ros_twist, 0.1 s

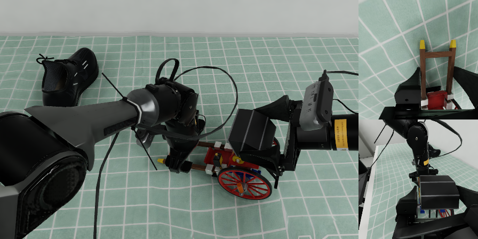R 322 -90 156, 33 82 -47, 93 -38 -1, 98. L 365 24 21, 13 -15 -98, 93 -33 18, 73. Camera 12 52 577, 63 -1 -77, -1 -100 1

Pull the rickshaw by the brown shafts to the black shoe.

right_twist: {linear: {x: -0.001, y: 0.007, z: 0.006}, angular: {x: 0.00, y: -0.01, z: 0.07}}
right_gripper: {position: 0.094}
left_twist: {linear: {x: 0.000, y: 0.000, z: 0.000}, angular: {x: 0.00, y: 0.00, z: 0.00}}
left_gripper: {position: 0.070}
